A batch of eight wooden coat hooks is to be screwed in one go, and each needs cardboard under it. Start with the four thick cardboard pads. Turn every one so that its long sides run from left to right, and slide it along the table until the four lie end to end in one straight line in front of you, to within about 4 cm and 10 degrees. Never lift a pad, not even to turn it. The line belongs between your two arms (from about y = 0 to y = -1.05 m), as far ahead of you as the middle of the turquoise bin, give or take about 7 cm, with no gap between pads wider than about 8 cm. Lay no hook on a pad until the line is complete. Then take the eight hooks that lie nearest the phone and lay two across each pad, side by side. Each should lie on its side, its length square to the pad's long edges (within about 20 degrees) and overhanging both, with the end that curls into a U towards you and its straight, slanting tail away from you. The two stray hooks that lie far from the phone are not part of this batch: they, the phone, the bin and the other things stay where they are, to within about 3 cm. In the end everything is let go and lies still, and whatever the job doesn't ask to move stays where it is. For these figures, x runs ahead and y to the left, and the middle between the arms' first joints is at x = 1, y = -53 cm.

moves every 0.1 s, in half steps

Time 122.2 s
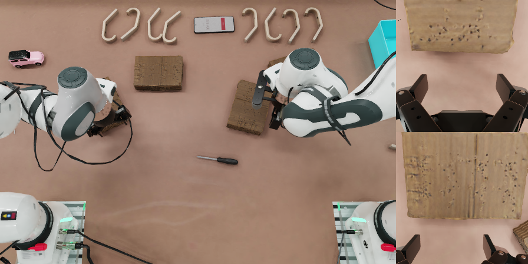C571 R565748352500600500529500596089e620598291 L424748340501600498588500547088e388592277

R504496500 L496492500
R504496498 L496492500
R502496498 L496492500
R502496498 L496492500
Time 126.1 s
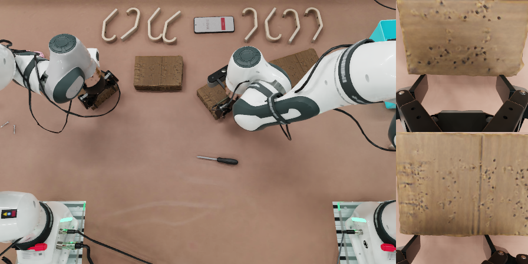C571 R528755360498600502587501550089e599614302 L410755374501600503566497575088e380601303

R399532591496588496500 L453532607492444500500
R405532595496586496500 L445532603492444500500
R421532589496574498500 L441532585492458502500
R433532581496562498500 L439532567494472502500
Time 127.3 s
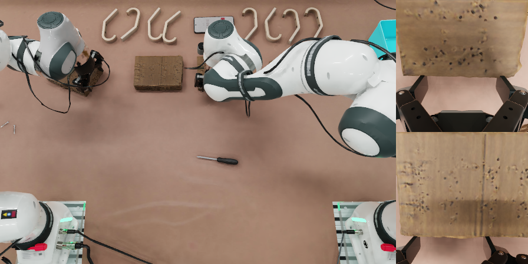C571 R513756380499600501600501501089e589629309 L400756391500600502540498591088e378606310

R488522496496506498500 L482528508494500502500
R488522496496506498500 L482526510494500502500
R488522496496506498500 L482526510494500502500
R488524496496506498500 L482528510494500502500
R488522496496506498500 L482528508
R488522498 L482528508
R490518498 L482528508
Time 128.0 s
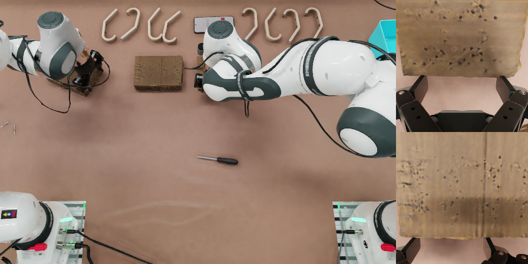C571 R513758380499600500600501500089e588630309 L400756391500600502540498591088e378606311

R490514498 L482528508
R492514498 L482528508
R492512498 L484526510
R492514498 L490520510
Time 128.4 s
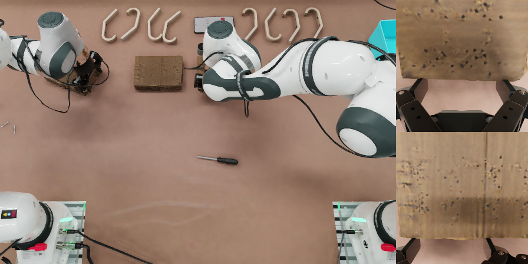C571 R513758380499600500600501500089e588630309 L398758391500600500539500592088e378607312

R492514498 L496512508
R492514498 L498504504
R492514498
R492514498 L498496500
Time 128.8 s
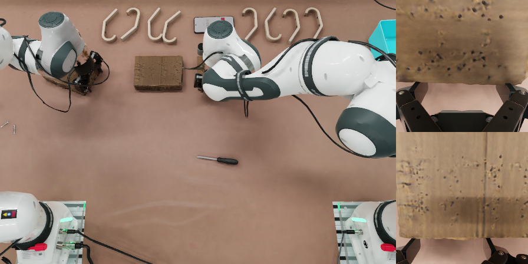C571 R513758380499600500600501499089e588631309 L398760392500600500539500592088e377609314

R492512498 L498496500
R492510500 L498496500
R496504500 L498496500
L498496500
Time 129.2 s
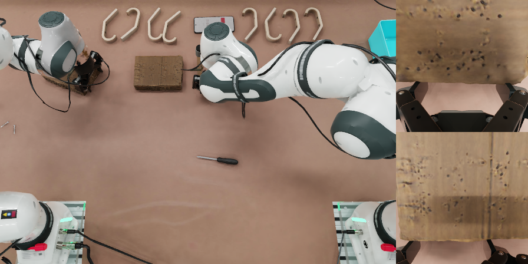C571 R512759379500600500600500498089e586632309 L398759392500600499540500592088e377609314

L498498498
hold
L498498498
L498498498
L498498498
R502484494 L500492498
R500470488 L502486496
R506432484 L508464494
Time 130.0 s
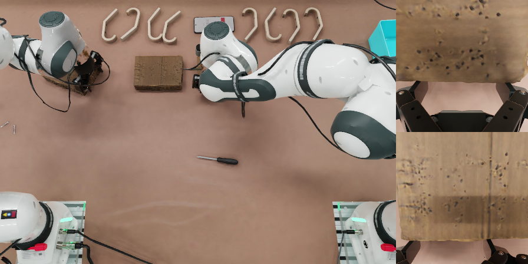C571 R511758379500600500600500498089e587631309 L398759392500600499540500591088e378608313

R510398478500502500500 L512442490
R542388489500512500500 L510422492
R576394499500522500500 L506408492
R628430514500534498500 L488412496
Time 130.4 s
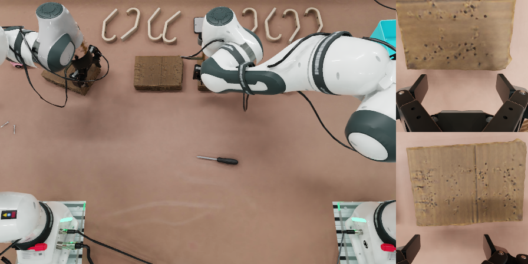C571 R515744381500600500600500491089e591624306 L398750393498600500542501591088e378605308

R664462522500544498500 L472422500500496496500
R688486526498552500500 L448446509500496494500
R696498531500556502500 L426466517500496494500
R694498531500558504500 L408486527498494494500
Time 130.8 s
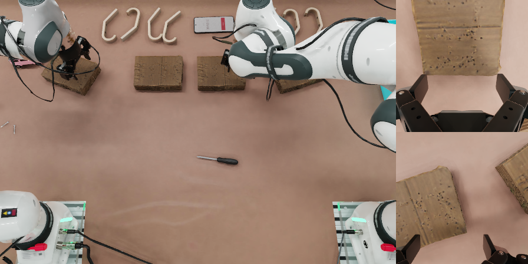C571 R541741389502600499594498465089e600616305 L390741395497600501541501591088e376601303

R690496528502558504500 L398496535498494494500
R684492528502558504500 L393500543498494494500
R682492528502558504500 L395506549498496494500
R678492528502558504500 L397512553498496492500
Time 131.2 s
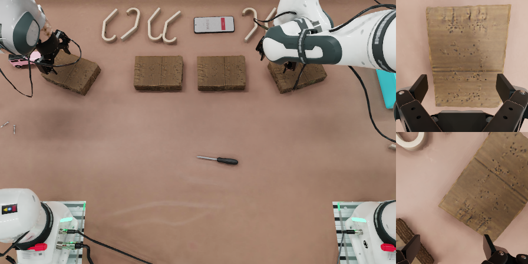C571 R569742397501600499579498438089e609611306 L371739400497600500540501592088e372602304

R678492530504558502500 L399516557498496492500
R676494532504558502500 L405524555500496492500
R674494532504558502500 L409528555500496492500
R666502532504556504500 L425538547500496492500
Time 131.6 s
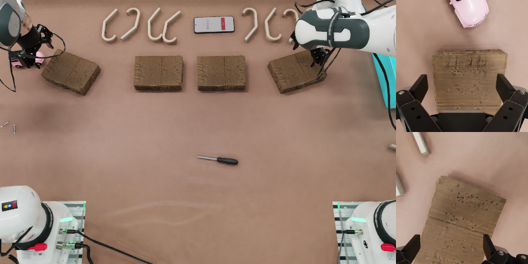C571 R594741404502600499559498419089e615609308 L357739406497600500540501592088e367605308

R658508532504554504500 L439546541498496492500
R628526524504544502500 L462548533498496492500
R598542519502534500500 L478546528500496492500
R554546509502520500500 L492536520500496492500
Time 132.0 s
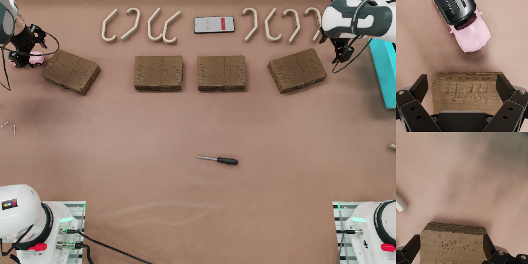C571 R617743409500600499536499407089e621610311 L347745410497600499539502592088e364610314

R524544504502510500500 L500526516502498492500
R506530504 L504516514502498494500
R498518504 L504510512502496494500
R498508506 L504508512502496494500
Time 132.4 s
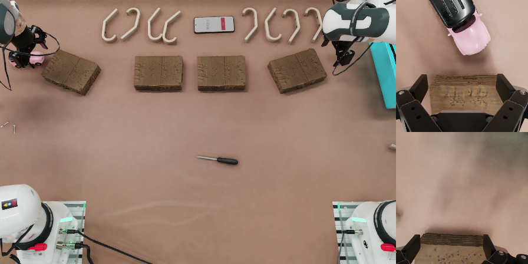C571 R620747409500600498533498406089e621612313 L347747411497600499540502592088e363611315

R496504506 L504508510502496494500
R496504506 L504510508502496494500
R498506504 L506510508502496494500
R498506504 L506510508502496494500
R498506502 L506510508502496494500
R498506502 L506510508502496494500
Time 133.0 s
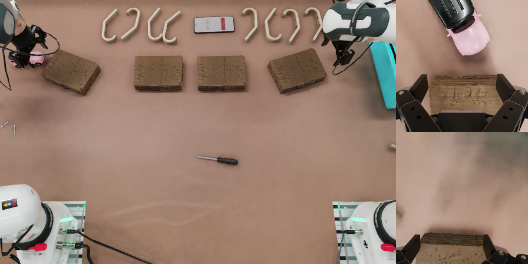C571 R620747409500600498533499406089e621612313 L347746411497600499539502592088e363612315

R498506502 L506510508502496494500
R498506502 L504510508502498494500
R498506502 L502508508
R498506502 L500506508
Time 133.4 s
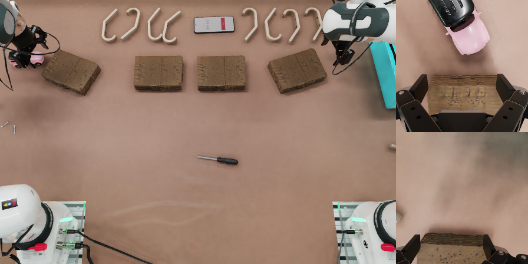C571 R619747410500600499533499406089e621612313 L348747411499600499538502592088e363612316

R498508500 L500504506
R500506498 L502502506
R502504496 L502500506
R502502496 L502500506
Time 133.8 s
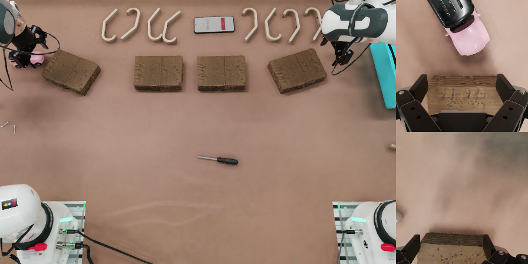C571 R619747410500600500533500406089e621612314 L347748411499600499538501592088e363612316

R502502496 L502500506
R502502496 L502502504
R502502496 L502502504
R502502496 L502502504
R502502496 L502502504
L504502504
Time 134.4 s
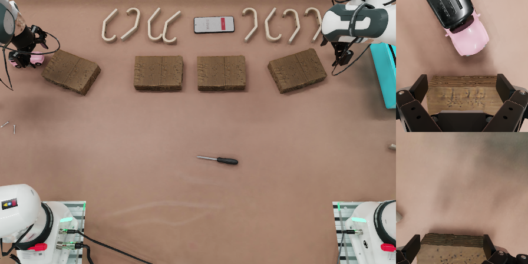C571 R619748410500600500533500405089e621612314 L347748411500600499538501592088e363612316

L502502504
hold
hold
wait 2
R500502498 L504508502
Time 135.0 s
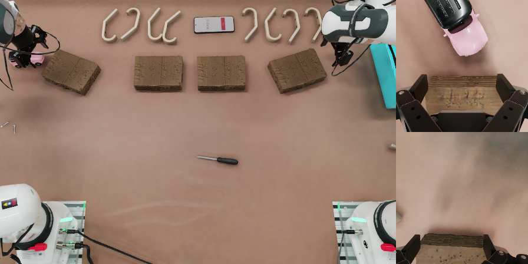C571 R619748409500600500533500405089e621612314 L347748412500600500539500592088e362613316

R500508498 L502516500
R500526498 L502536500
R502542498 L502556498
R502556500 L506562496
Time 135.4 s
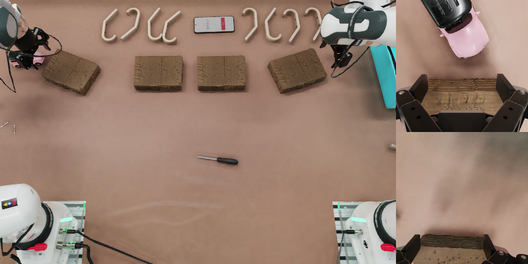C571 R619751409500600500532500405089e621613314 L348752412501600500539500592088e362614318

R500566502 L508562496
R490556502 L524542484500494502500
R480544500 L540522473500488502500
R460526491500502500500 L561504451500470502500
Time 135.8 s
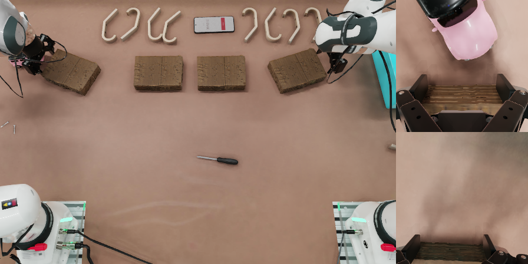C571 R618758407500600500532499405089e619616317 L351760411502600500536499593088e362618321

R446512483500508500500 L577494429498456504500
R434504467502524500500 L587488413498446504500
R427502451502538500500 L589482407498442504500
R427500443500544500500 L589476421500454504500
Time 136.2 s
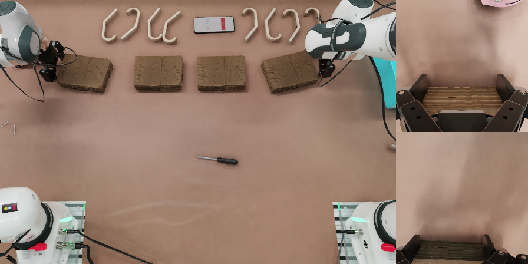C571 R608760404500600500520500402089e616616316 L364762404502600500513500599088e368615319

R431494439500546500500 L587476435500468506500
R443488451500540500500 L575476453500480506500
R454484463500532500500 L566480463500488506500
R472484478500520500500 L544484471500492504500
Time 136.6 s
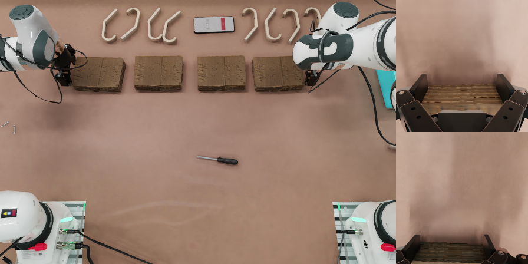C571 R598761397500600500502500400089e611615312 L377761400502600500505500600088e373612317

R484486490500510498500 L524486474500494504500
R496488496 L506486474500494504500
R502490496 L498486476500494504500
R502490496 L496486476500494504500
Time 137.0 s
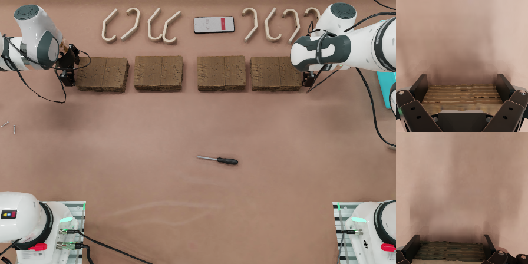C571 R597760396500600500499500400089e610614311 L380761400502600500504500600088e375612317

R502490496 L496486476500494504500
R502490496 L496486476500494504500
R502490496 L496486476500494504500
R502490496 L498486478
R502492496 L500488482
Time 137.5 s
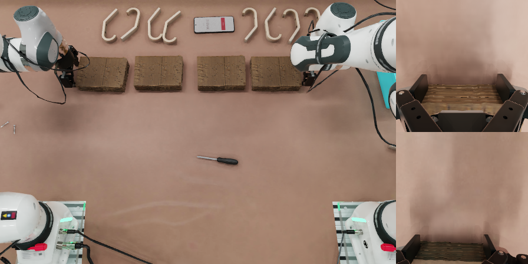C571 R597760397501600500499500400089e610614311 L379760398501600499502501600088e376611316

R500494494 L500492490
R500496494 L498496496
R500498494
R500498496 L498504502
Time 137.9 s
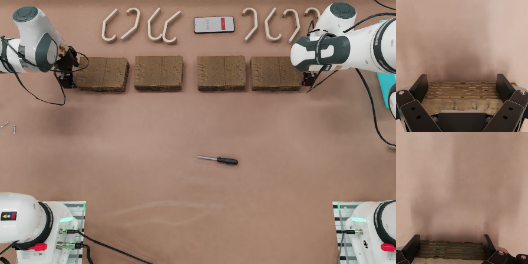C571 R597759397501600501499501400089e609614310 L379758397500600500501500600088e376609314

R500498496 L500506504
L500506504
L500504504
L500504504
L500504504
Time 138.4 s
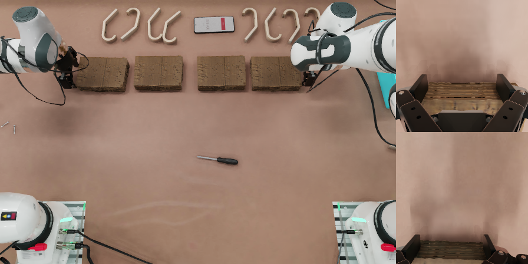C571 R597759396501600500498500400089e610614310 L379758396500600500501500600088e376609314

L500504504
L500504504
L500504504
R506486500 L494488504
R512472500 L488474506
R516436502500498500500 L486434508
R518406504500494500500 L486400510500498498500
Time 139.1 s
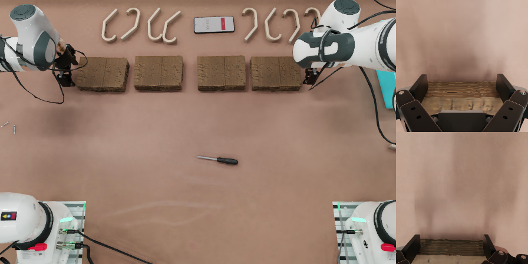C571 R598755397500600499497499400089e611612308 L378755398500600501501499600088e376608312

R500398526502472496492 L514392526498488496492
R483402546502452492492 L541398547496478492492
R457436585504422488470 L583434579496464488473
R440468621506400482477 L617468608496454484481
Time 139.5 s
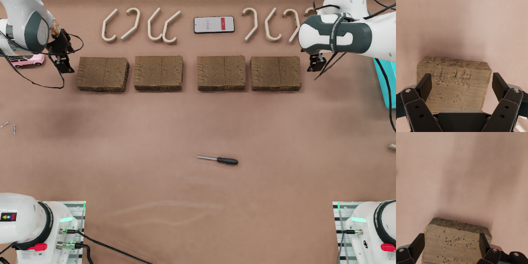C571 R596741400500600500515500401080e614607304 L382741402502600502491498600080e377603306

R426498653510382478460 L638498632498448482467
R418522673512374476474 L646518646498444480481
R416536685514370478471 L646528654500442480482
R417540691514368480488 L642530658500440480495
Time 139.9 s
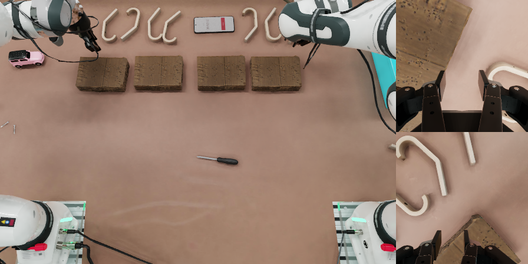C571 R581736421505599511575503434032e609617313 L406738422511599508459497591045e384611315

R422550685516372482493 L636538656502442482500
R426558679518378486500 L630544654504444482500
R440570651516400490500 L604560633504454486500
R452578629514420494500 L582574615504462490500
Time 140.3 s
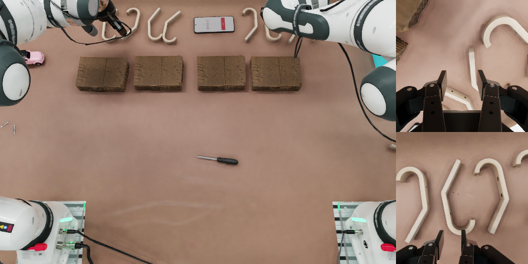C571 R571741440502598519599501483028e607631323 L424741438516598514437500578043e391622325

R471570596512450496500 L549570585502474494500
R483556570510470498500 L523558560502484496500
R493538548508484498500 L505536542502492498500
R498522536506490500500 L496518532
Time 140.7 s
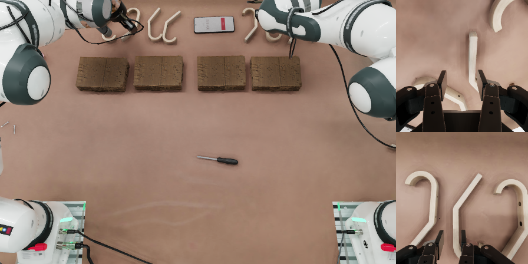C571 R567748448499598522600500503028e607642329 L431749445517597517429500571043e395632330

R500514530504494500500 L494508524
R504512528504494500500 L496506522
R506516524 L498508518
R506518522 L498510516
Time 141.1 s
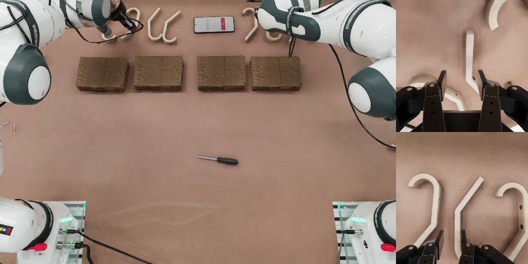C571 R566748449499597523600500504028e607642329 L430749446517597517429500571043e395633331

R506520522 L498512516
R506520522 L498512516
R506520522 L498512516
R506520522 L498512516
R506520522 L498512516
R506518520 L498512514
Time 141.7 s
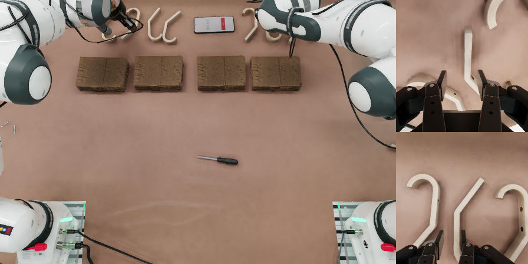C571 R567749450499597523600500505028e607643330 L430749447517597518429499570043e395633331

R504512516 L500510510
R500506512 L500508504
R496500506
R494496504
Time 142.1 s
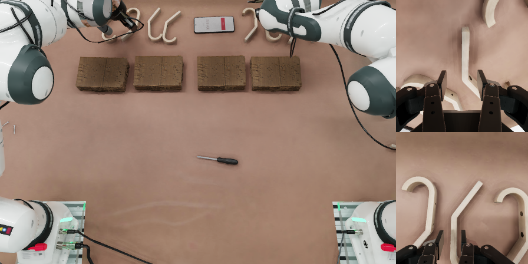C571 R568751451499597523600500505028e608645331 L430750448517597518429499570043e395635332

R496496502
R496498500
hold
hold
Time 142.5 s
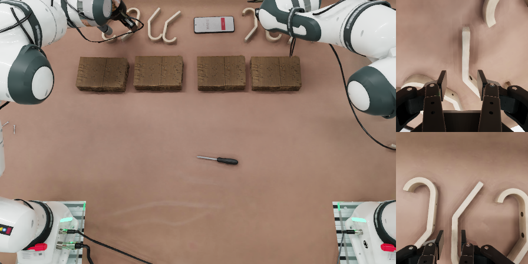C571 R567750452498597523600500505028e608646331 L430750448517597518429500570043e395635332

hold
hold
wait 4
R502510500 L500512502
R502522500 L502522502
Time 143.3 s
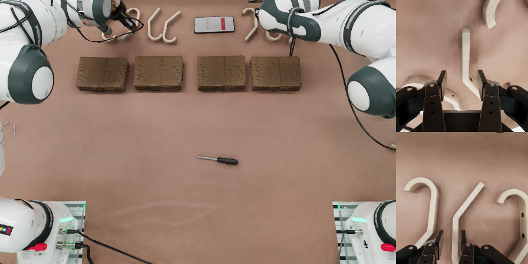C571 R567751452498597524600500506028e608646331 L430751448517597517429500570043e395635332

R502522500 L502522502
R502526500 L502524504
R502524502 L504522506
R502522502 L504520506
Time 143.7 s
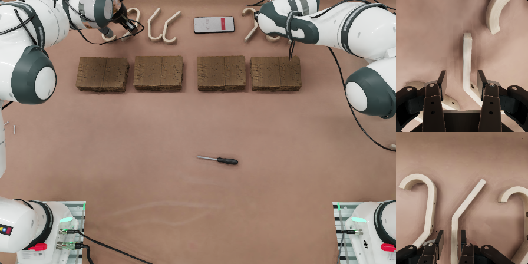C571 R567754451499597524600500506028e608647332 L430754448517597516428501570043e395637333

R502520504 L504520508
R502518504 L504518508
R502516504 L504518508
R502516506 L504516508
